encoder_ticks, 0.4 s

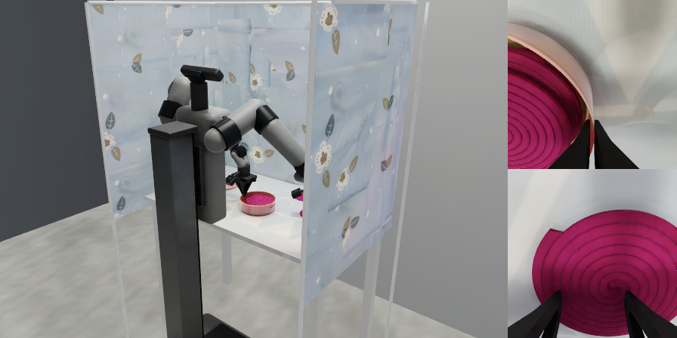R joints -21 48 -37 -98 -46 -10 -75, 436 -217 16, -1 0 -100, 79 61 0, 51. L joints -55 46 -82 -104 -52 -28 -56, 329 97 57, 1 -1 -100, 1 100 -1, 3. Camera -1073 -1116 852, 72 60 -34, 64 -77 0
1805,2593,1626,931,1527,1932,1198,51,1425,2575,1111,867,1457,1725,1411,3

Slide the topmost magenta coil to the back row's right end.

1797,2600,1632,957,1519,1870,1216,52,1426,2573,1110,865,1457,1726,1411,0
